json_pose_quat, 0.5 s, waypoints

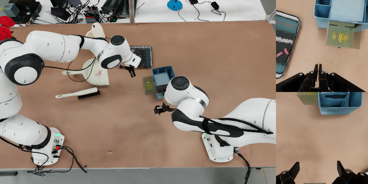R 113 -196 186, 0 -1 -100, 19 -98 1, 88. L 398 -5 129, 2 -18 -98, -96 -28 3, 7. Camera -192 -29 1141, 41 -1 -91, -2 -100 0
{"right": {"position": [0.113, -0.196, 0.186], "rotation": [0.003, 0.996, 0.094, -0.001], "gripper": 0.088}, "left": {"position": [0.398, -0.005, 0.129], "rotation": [0.065, 0.798, -0.595, 0.064], "gripper": 0.007}}

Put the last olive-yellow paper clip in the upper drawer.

{"right": {"rotation": [0.004, 0.996, 0.094, -0.002], "gripper": 0.089}, "left": {"position": [0.385, -0.082, 0.123], "rotation": [0.088, 0.776, -0.617, 0.101], "gripper": 0.000}}
